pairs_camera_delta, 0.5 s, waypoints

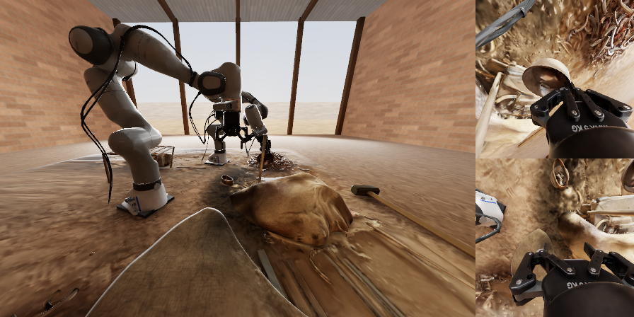R -27 -43 627, -1 96 27, 98 -5 19, 87. L 218 -30 924, 43 82 37, 55 -56 61, 9. Camera 426, 0 -96 -27

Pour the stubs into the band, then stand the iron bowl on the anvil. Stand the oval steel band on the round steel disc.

R: position x=+0 y=+0 z=+0 grip=+1 | L: position x=-37 y=-18 z=+18 rotation rx=-9.0 ry=+0.0 rz=-20.2 grip=-9
